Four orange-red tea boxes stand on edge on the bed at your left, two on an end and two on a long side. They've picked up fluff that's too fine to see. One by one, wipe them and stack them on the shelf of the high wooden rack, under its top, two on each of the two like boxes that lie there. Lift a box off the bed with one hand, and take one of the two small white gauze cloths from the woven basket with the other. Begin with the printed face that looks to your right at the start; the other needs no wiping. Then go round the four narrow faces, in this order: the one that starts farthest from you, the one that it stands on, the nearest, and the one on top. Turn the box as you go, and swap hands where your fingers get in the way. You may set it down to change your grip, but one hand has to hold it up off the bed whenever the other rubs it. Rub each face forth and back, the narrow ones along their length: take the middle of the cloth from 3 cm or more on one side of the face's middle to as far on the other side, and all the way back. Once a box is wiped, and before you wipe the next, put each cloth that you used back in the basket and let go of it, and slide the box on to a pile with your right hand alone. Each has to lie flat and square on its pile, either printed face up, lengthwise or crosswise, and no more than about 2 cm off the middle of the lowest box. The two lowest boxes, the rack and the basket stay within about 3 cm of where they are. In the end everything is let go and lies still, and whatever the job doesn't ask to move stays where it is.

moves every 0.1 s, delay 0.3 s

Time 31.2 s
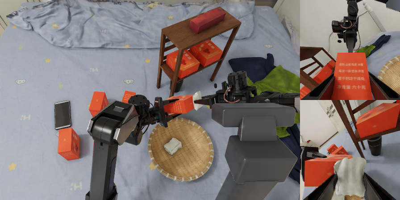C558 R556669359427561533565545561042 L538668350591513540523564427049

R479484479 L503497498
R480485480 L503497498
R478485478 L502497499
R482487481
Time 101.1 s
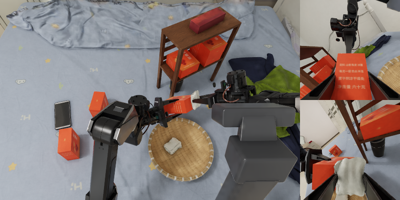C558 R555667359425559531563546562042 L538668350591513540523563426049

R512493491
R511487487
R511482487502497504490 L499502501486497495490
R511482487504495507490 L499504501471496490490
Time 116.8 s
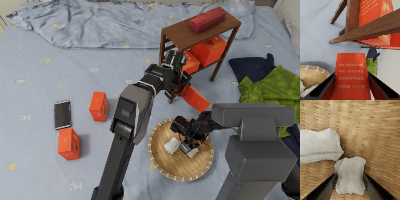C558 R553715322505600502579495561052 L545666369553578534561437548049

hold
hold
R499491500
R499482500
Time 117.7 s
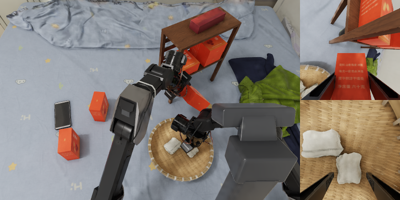C558 R554706322507600500579494561062 L545666369553578534561437548049

R506470505509498506510
R509468507512497508500
R513469504514497507500
R515469502516497507500
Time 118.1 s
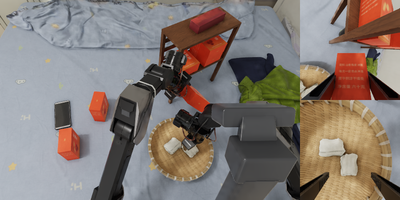C558 R554699323502600506578495562080 L545666369553578534561437548049

R513468498517496507500 L497500491498502502490
R512467497518497506500 L494500481496503504490
R509467495519497506500 L492499474494503505490
R507467494519496506500 L492497472494503506490
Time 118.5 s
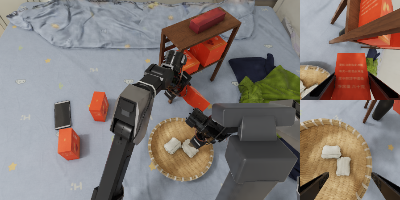C558 R558687325491596528576488564081 L545666368552578533562438548049

R504468493519496505500 L493496472494503506490
R502469495520497505500 L493497472494503505490
R498472496519496505500 L494498474495503505490
R495474497519496504500 L494499475495503505490
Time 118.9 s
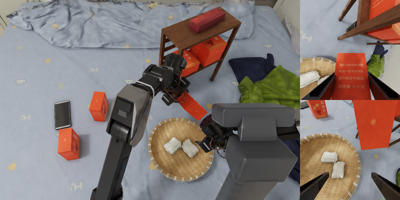C558 R561677324484586549574478563081 L541667359548584525568447551049

R491478501518497504500 L497498485497502503490
R489484502514497504500 L499498494
R491490501510498502500 L501500498
R492494502508499501500 L501500498
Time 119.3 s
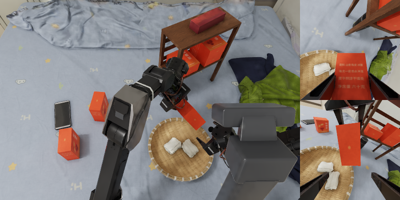C558 R559665324475565572573464558081 L539666350543589517573455552049

R491497502506499500500 L501500498
R492500502505499500500 L501500498
R493500501505499500500
R494500501504499500500
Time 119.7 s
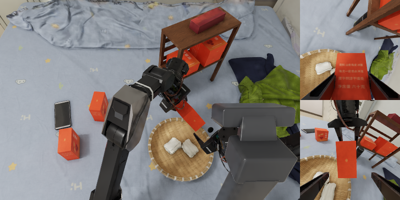C558 R555661326472554579574459554081 L539666350543589517573455552049

R493500501504499500500
R493499502504500500500
R496501500
R498502499
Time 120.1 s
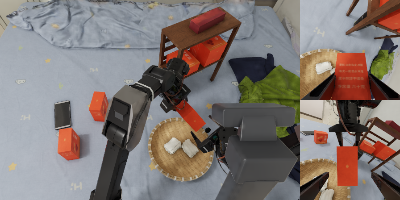C558 R553659327470549582574457552081 L539666349543589517573455551049

hold
hold
R495506507501499499500
R491512515
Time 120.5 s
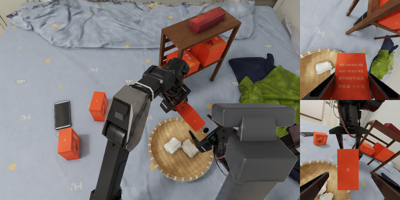C558 R552659327471547583574456551081 L539666349543589516573455552049

R492516519500500499493
R493515519500500499493
R495510515500501500488
R497507511500501500492
R498503505500500500460
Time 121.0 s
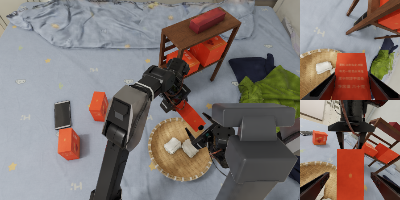C558 R548663333469546583573455552075 L539666349543589516573455552049

R499501502500500500460
R499500501500500500460
R499500501500500500460
R499500501500500500460
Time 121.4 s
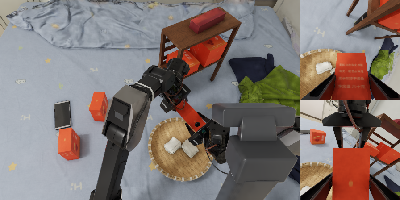C558 R548665336471546584573455551049 L539666349542589517573456552049

R499500500500500500460
L501500500500500499524
L501500500500500499524
L501500500500500500519
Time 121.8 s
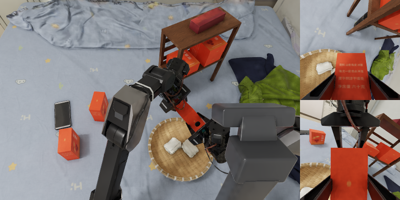C558 R548665336471546584573455551049 L538666349542589517573456552049

R500498501 L499503499
R500498501 L499503500
R500498501
R500498501
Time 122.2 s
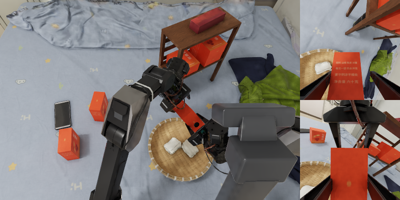C558 R548666335471547583573454551049 L539665350543588517573454551071

R500498500 L496495499
R500498500 L493488498
R501498501 L488476498
R501498501 L485466497
L489474500
R512500507503495498490 L493487500502503500495
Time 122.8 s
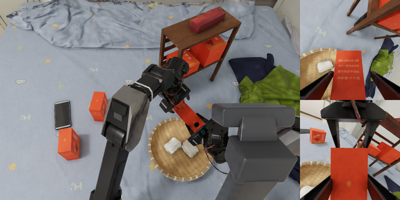C558 R547666335471547583573454551049 L537662348542589515574457552071

R524502514506491495490 L494496496502508503495
R535501520507491494490 L496504494502510504500
R535498521508490494490 L499509494502510504500
R530494519507493496490 L499510493501508504500
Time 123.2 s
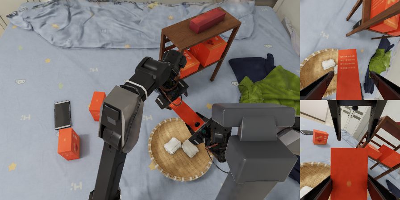C558 R550666338465544583567450555049 L534655346542589515577456547067

R531494519507493496490 L500511492501510505500
R531493520508491495490 L500514491502513505500
R530493518508494496490 L500514493501511504500
R528493517508493497490 L498518491501513506500
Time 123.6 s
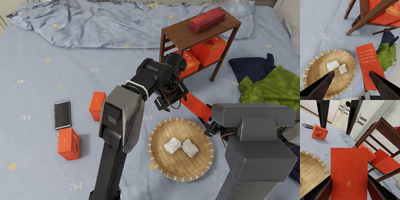C558 R561665345455538581554439558049 L533658344539591512585459534067

R527493516508491496490 L498520490502517507500
R521496512505496497490 L499523488501519508500
R510498505 L499524489501519508500
L499525489501518507500
